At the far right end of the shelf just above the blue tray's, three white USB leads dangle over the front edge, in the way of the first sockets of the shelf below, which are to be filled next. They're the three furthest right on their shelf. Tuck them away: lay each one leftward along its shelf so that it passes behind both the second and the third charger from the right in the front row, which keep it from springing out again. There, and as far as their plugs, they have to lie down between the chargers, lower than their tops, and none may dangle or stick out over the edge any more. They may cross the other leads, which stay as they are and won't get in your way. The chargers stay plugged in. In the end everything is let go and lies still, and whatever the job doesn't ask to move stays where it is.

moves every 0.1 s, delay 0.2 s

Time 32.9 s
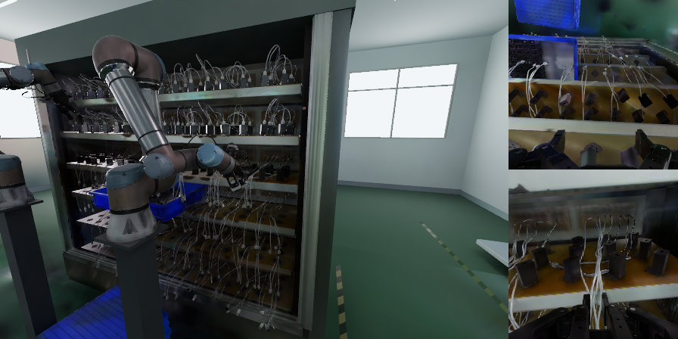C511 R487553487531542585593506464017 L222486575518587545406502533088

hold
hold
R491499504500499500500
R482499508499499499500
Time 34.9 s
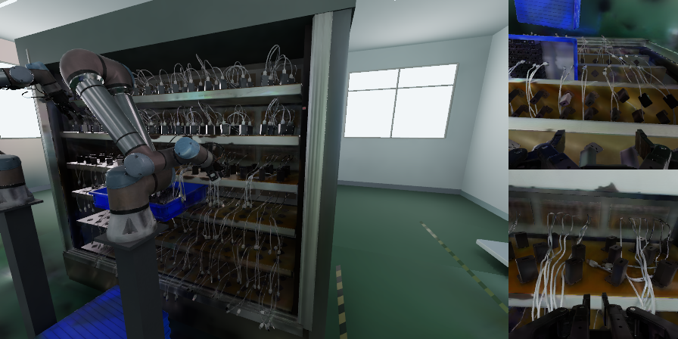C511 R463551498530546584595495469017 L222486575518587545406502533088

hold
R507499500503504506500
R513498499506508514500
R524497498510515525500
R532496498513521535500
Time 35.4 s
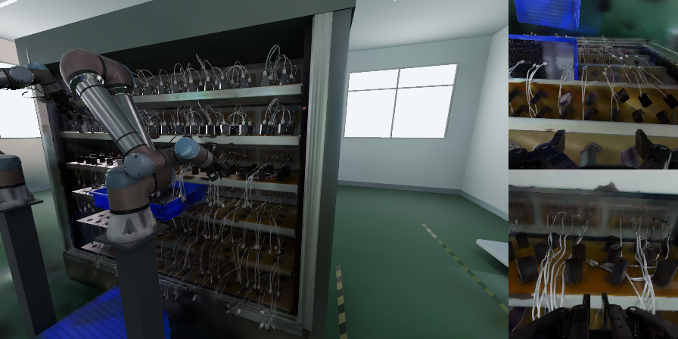C511 R463551497530546584594498467017 L222486575518587545406502533088

R539495497516525543500
R544495497517529549500
R546495498518531551500
R548495499519532553500
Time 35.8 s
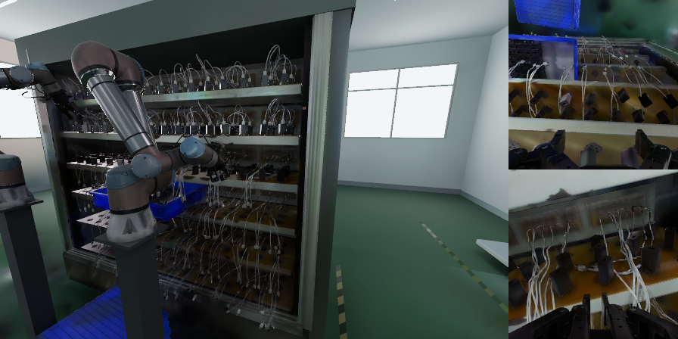C511 R471550497531546583583529453017 L222486575518587545406502533088

R548495505518534553500
R547495511517535553500
R546496520514537551500
R545497528512538550500
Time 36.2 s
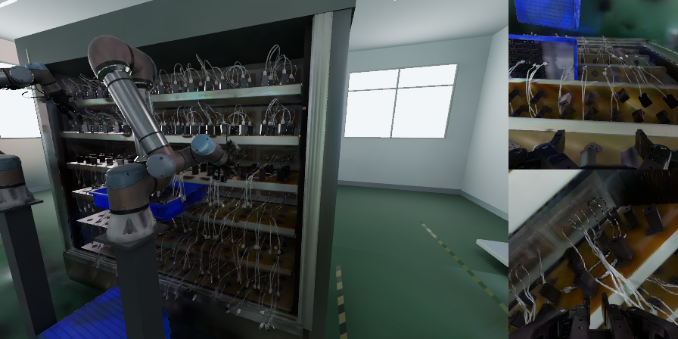C511 R482549497533548582547567442017 L222486575518587545406502533088

R542501535509535544500
R540505540507531539500
R535510543504524530500
R530515543501517522500
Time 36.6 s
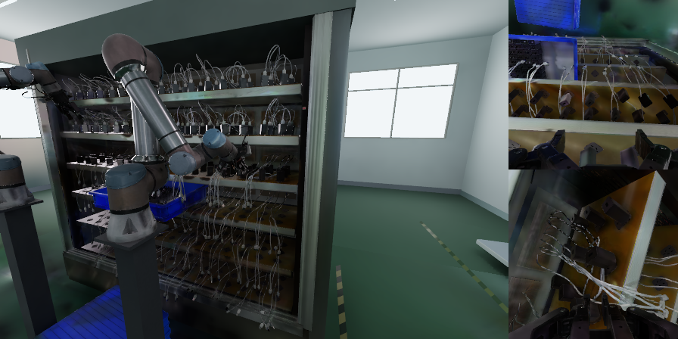C511 R491549502535554577506581441017 L222486575518587545406502533088

R524516539500511515500
R519516534499507510500
R513512524499504506500
R508508516499503503500
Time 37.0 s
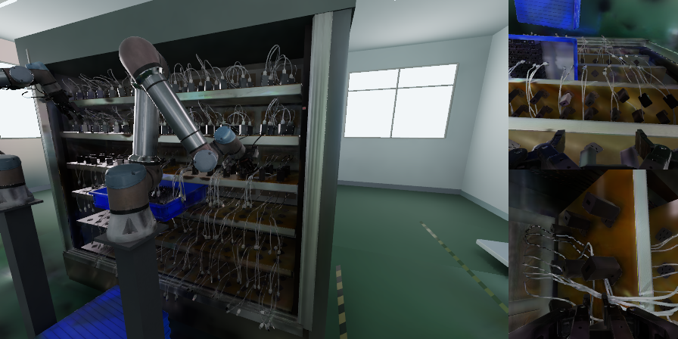C511 R499552512535560572479580444017 L222486575518587545406502533088

R504505509
R502502505
R501501503
hold
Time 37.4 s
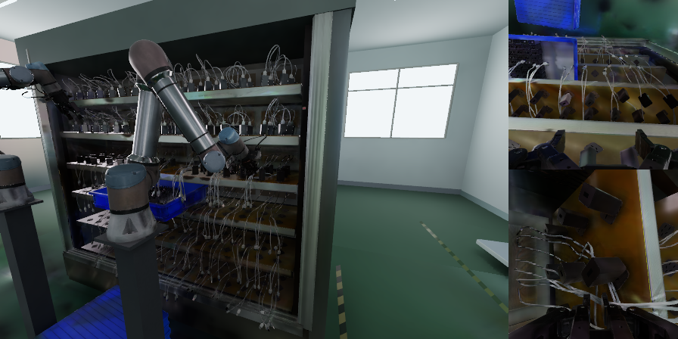C511 R501554516535562570474579444017 L222486575518587545406502533088

hold
hold
hold
hold
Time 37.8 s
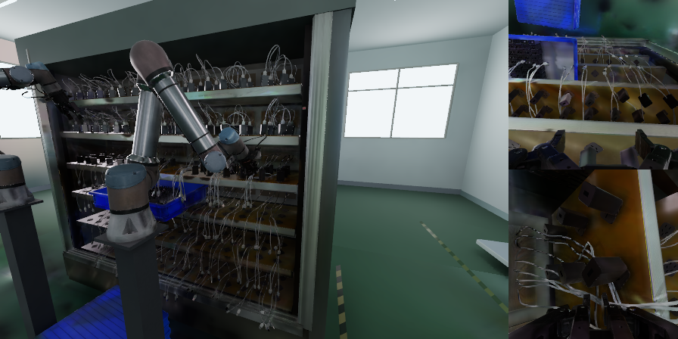C511 R501555517535562570474578444017 L222486575518587545406502533088

hold
R501502502
R502504505
R505508509
R507511512
R507512513
R507512512
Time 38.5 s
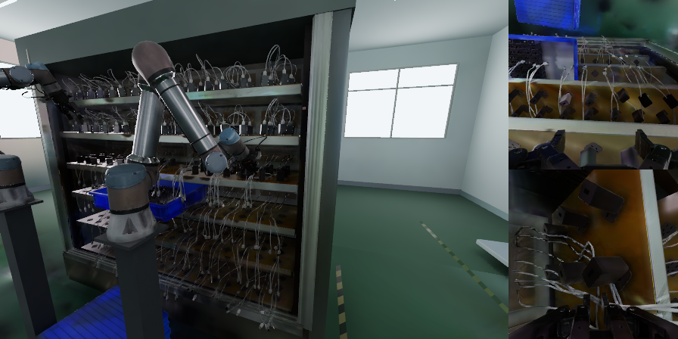C511 R502556518535562570474579444017 L222486575518587545406502533088

R505509509
R503506506
R502504503
R501502502
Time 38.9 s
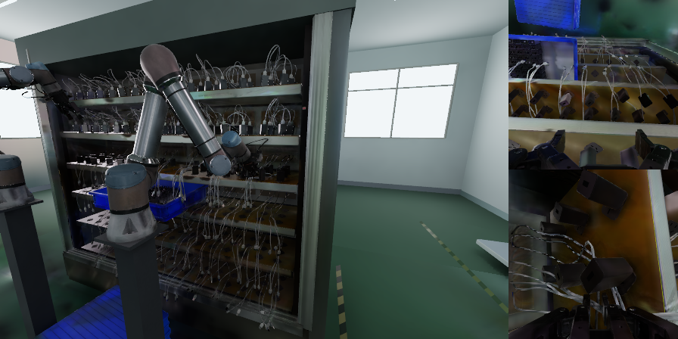C511 R503558521535562570474579444017 L222486575518587545406502533088

hold
hold
hold
hold
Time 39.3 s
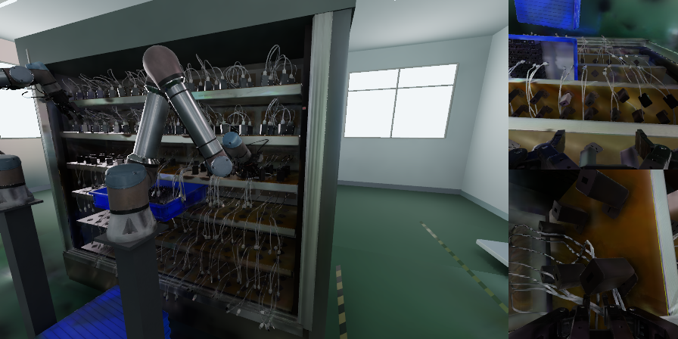C511 R504559521535562570474579444017 L222486575518587545406502533088

hold
R500499499500500500483
R500499499500500500483
R500499499500500500483
R500499499
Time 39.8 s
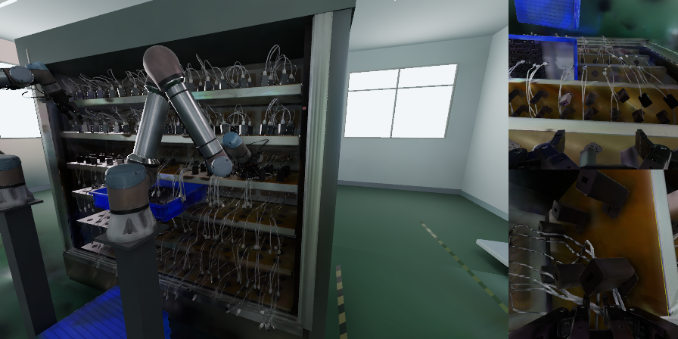C511 R504559521535562570474579444017 L222486575518587545406502533088

R496499502501495500495
R493499504502491500500
R487499507503484501500
R484498509503479501500
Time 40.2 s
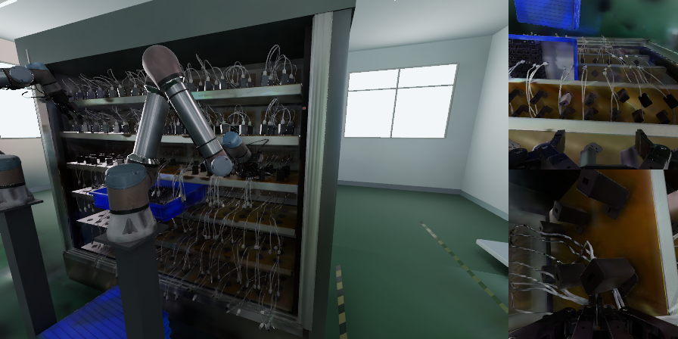C511 R503559521534562571475579444003 L222486575518587545406502533088

R483499510504478501497
R484499509504478501497
R488500507503484501497
R492500505502489501497
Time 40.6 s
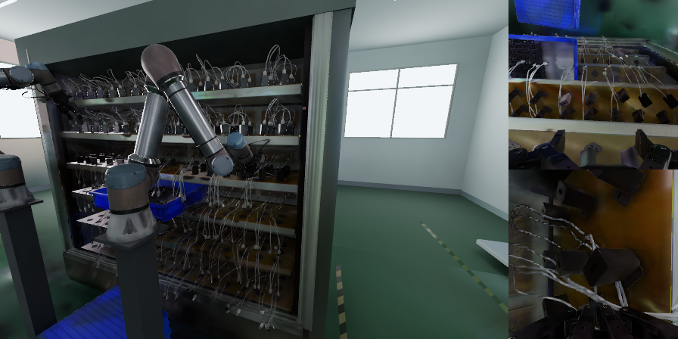C511 R499559523521560577484580442003 L222486575518587545406502533088

R496499503501494500497
R498499502
hold
hold
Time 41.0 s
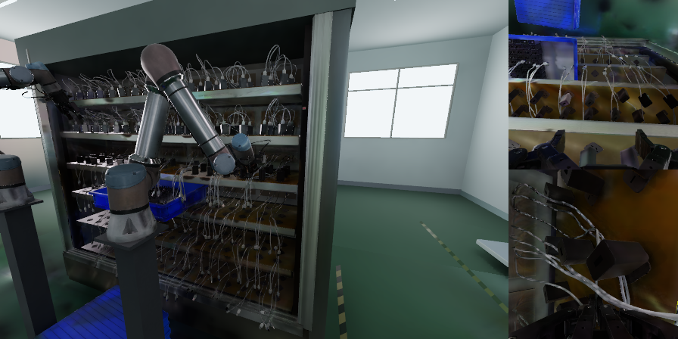C511 R497559524514559580488581442003 L222486575518587545406502533088

hold
hold
R500500499500500500514
R500501499500500500514
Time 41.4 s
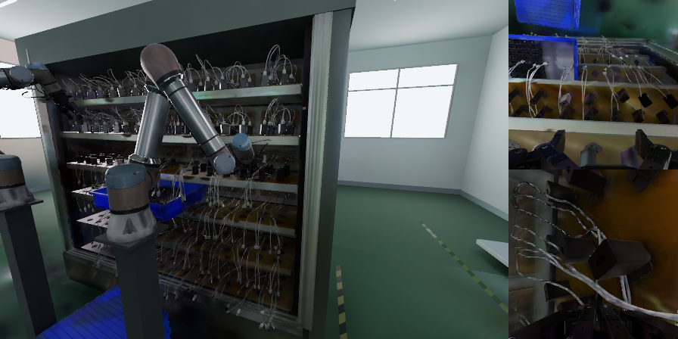C511 R497558525513559580489581442003 L222486575518587545406502533088

R499500494500500500514
R499498490500500500514
R497496479
R495493470
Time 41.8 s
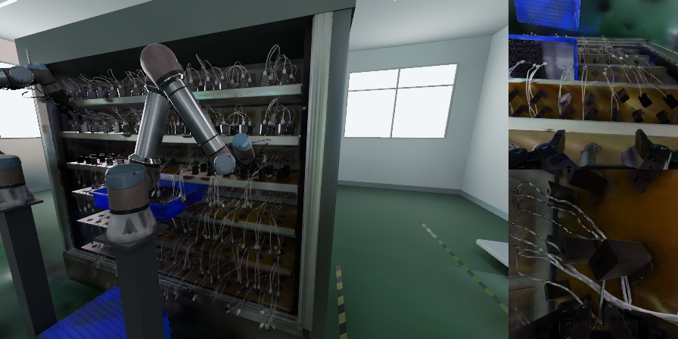C511 R497558524513559580489581442015 L222486575518587545406502533088

R492489459
R490486451500500499500
R487485447500497492500
R483484445500493484500
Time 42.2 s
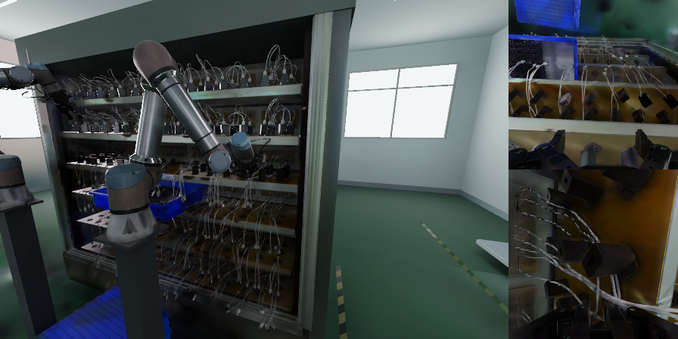C511 R496556516513559580489581442017 L222486575518587545406502533088

R479486449500487470500
R475488452500483459500
R472492460498478450500
R471495465496475444500
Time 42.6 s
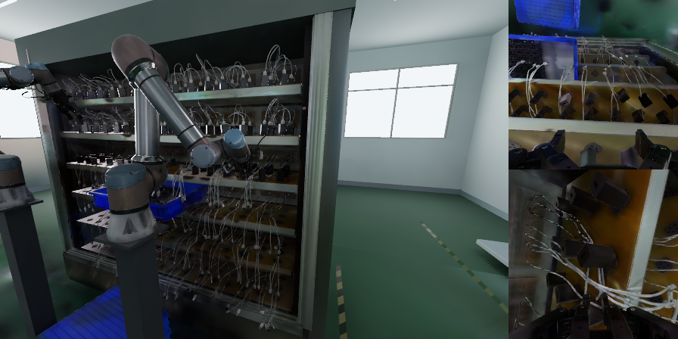C511 R492552504517556581507581442017 L222486575518587545406502533088

R470498473492473441500
R470500478489472439500
R470502483487472439500
R471504486486473440500
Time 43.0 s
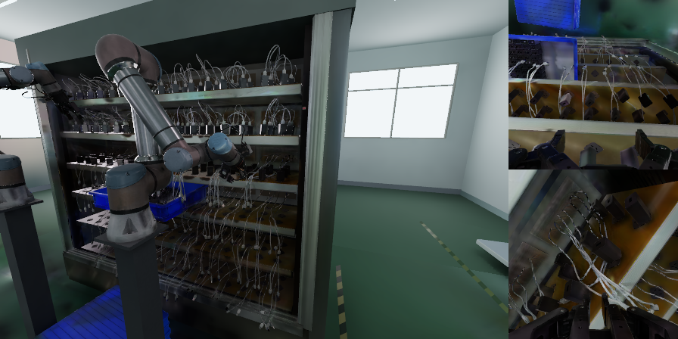C511 R486551496523550583548568445017 L222486575518587545406502533088

R474504488487476447500
R477504490488479453500
R484503493492485467500
R489502496495491479500
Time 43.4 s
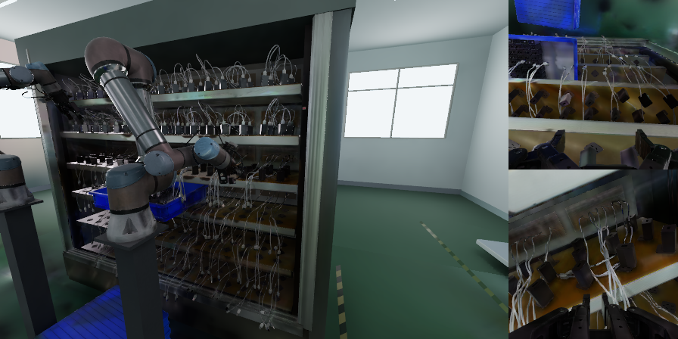C511 R479552492529546584587524457017 L222486575518587545406502533088

R494501498497495489500
R497501499499498495500
hold
hold
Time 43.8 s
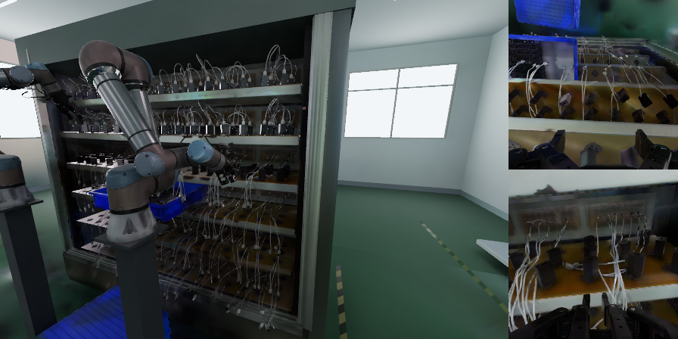C511 R477552491530544585593507463017 L222486575518587545406502533088

hold
hold
hold
hold
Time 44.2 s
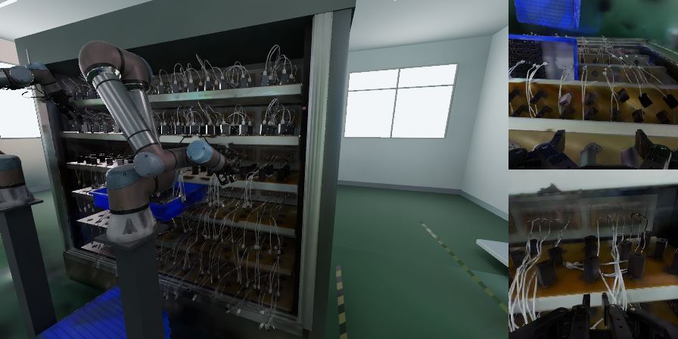C511 R476552491530544585593506464017 L222486575518587545406502533088

hold
hold
hold
hold
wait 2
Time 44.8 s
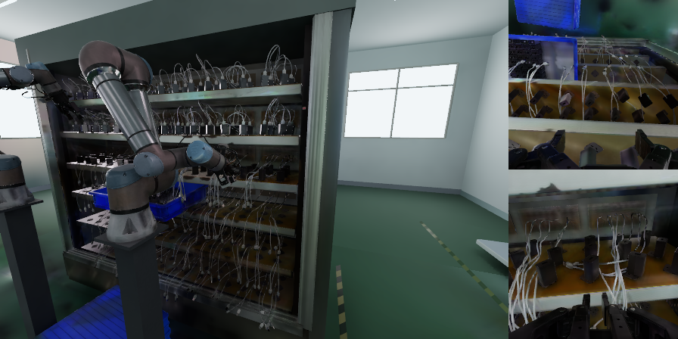C511 R476552491530544585593507463017 L222486575518587545406502533088

hold
hold
hold
hold
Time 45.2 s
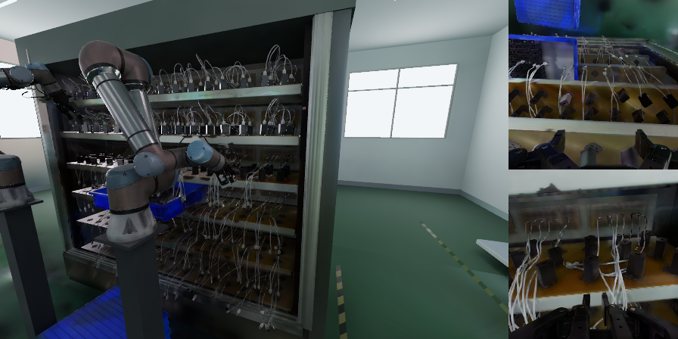C511 R476552491530544585593506463017 L222486575518587545406502533088

done
